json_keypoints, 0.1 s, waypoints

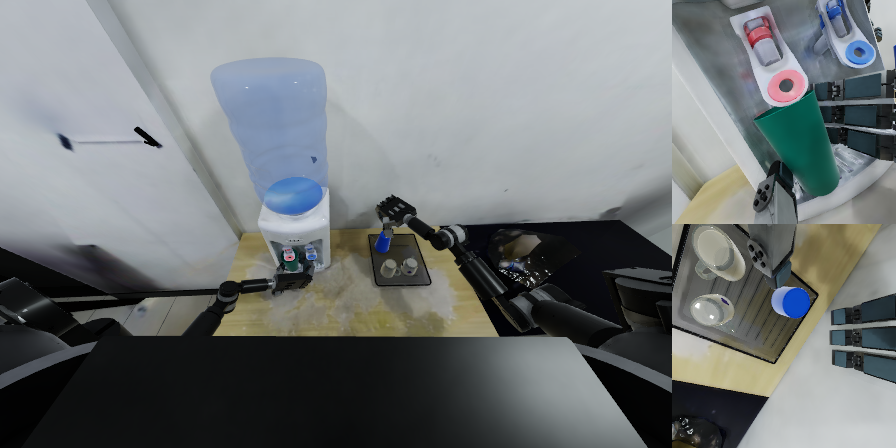R 633 -263 187, -8 -33 -94, -97 22 1, 88, tips -109 -51 140, -141 -151 138, -115 -170 137, -90 -189 129. L 508 219 72, 94 34 0, 34 -93 18, 47, tips -109 58 137, -124 131 132, -91 140 132, -62 151 125. Base. Camera 40 1 891, 66 0 -75, 0 -100 1
{"right": {"points": [643.2, -223.0, 299.8, 686.0, -275.0, 186.8, 580.9, -251.0, 187.4], "thumb": [-108.7, -51.2, 139.9], "index": [-140.8, -150.7, 138.4], "middle": [-114.8, -169.7, 137.1], "ring": [-89.8, -188.7, 128.8]}, "left": {"points": [394.9, 178.1, 72.2, 518.9, 188.1, 78.0, 496.5, 249.9, 66.3], "thumb": [-109.2, 57.7, 136.5], "index": [-124.0, 131.0, 131.9], "middle": [-91.3, 140.4, 131.7], "ring": [-61.9, 151.4, 124.6]}, "base": [0.0, 0.0, 0.000]}

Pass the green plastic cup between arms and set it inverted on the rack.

{"right": {"points": [644.1, -220.8, 300.3, 686.1, -273.8, 187.6, 581.5, -250.0, 188.5], "thumb": [-108.6, -51.9, 139.5], "index": [-140.4, -150.3, 139.0], "middle": [-114.3, -169.1, 137.2], "ring": [-90.5, -189.6, 128.6]}, "left": {"points": [395.3, 178.3, 73.3, 519.0, 189.7, 78.4, 496.7, 250.0, 67.0], "thumb": [-109.6, 56.9, 136.9], "index": [-123.9, 131.0, 132.0], "middle": [-91.4, 140.3, 130.9], "ring": [-61.2, 150.3, 124.4]}, "base": [-0.1, 0.0, 0.000]}
